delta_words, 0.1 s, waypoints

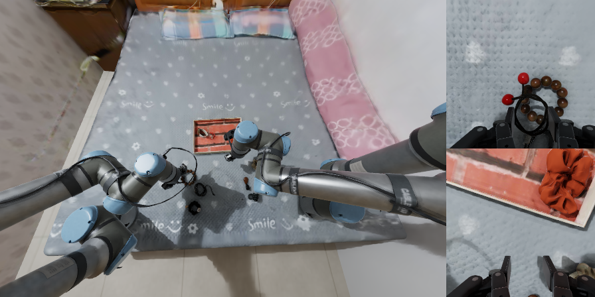R 88 678 199, 1 100 1, 92 -1 40, 44. L -212 679 83, 0 100 0, 63 0 77, 45. Camera 766, 2 94 35, 100 -2 0

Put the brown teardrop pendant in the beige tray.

R right 20 down 1 near 70 cw 2 close 1 L near 1 tipaway 0 close 40
